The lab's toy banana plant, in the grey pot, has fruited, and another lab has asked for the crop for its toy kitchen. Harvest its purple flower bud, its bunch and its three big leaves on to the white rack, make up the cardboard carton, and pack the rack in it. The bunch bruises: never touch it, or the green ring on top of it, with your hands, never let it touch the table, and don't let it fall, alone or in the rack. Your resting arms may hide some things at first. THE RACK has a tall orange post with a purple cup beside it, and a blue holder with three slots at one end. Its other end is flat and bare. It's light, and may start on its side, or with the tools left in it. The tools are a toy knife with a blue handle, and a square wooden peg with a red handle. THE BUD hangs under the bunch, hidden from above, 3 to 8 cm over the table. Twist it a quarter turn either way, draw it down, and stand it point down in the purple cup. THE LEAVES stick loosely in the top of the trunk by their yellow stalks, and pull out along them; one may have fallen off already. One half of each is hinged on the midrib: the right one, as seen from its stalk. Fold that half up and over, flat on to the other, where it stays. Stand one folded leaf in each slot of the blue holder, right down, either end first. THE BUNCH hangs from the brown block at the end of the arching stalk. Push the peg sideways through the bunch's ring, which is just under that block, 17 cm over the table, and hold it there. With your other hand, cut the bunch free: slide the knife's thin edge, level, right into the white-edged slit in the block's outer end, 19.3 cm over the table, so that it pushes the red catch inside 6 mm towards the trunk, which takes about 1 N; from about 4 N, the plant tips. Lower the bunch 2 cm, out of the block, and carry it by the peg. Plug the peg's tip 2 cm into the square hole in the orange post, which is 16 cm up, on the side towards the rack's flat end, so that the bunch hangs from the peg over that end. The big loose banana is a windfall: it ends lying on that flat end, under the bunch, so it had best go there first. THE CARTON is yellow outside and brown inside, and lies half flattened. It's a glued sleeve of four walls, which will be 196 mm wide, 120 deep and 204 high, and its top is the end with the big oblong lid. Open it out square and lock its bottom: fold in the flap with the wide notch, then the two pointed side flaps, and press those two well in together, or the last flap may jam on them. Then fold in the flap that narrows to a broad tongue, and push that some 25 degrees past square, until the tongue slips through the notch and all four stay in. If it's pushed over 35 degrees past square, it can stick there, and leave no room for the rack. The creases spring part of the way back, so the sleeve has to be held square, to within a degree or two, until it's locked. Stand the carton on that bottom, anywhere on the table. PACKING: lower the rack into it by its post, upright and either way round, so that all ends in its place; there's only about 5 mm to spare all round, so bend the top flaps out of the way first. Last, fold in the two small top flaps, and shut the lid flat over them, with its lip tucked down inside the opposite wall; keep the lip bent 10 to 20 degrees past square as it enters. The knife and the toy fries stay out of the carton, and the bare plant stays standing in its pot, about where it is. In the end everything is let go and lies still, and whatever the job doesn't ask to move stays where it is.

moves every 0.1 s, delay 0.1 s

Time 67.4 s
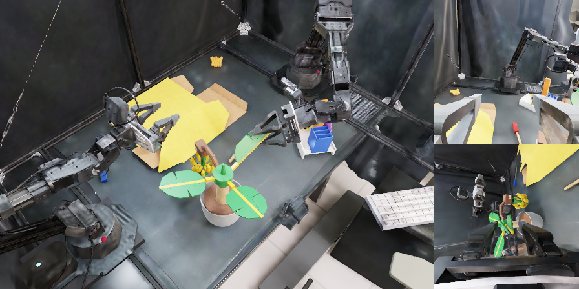C551 R519670389406534492532593521048 L465655402568500573427510568063

R511493507
R509494505499499500460
R507497503500499500460
R506498502500499500466
